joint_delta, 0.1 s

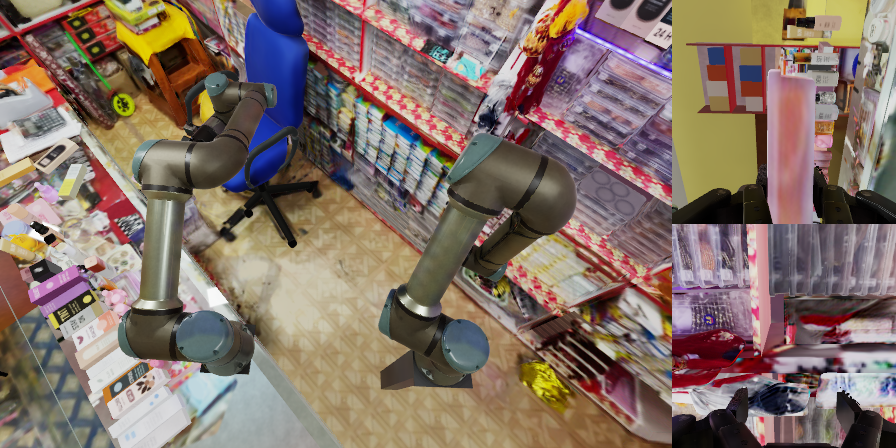R joints 63 -54 140 -267 -92 -90, 538 -440 219, 87 -49 0, 0 -1 -100, 74. L joints 87 -26 43 -16 -66 91, 521 524 145, -89 45 0, 0 0 -100, 36. Camera -137 -2 1063, 46 1 -89, 4 -100 1

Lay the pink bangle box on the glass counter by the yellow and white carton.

R450503450549461497500 L531524474502606500464
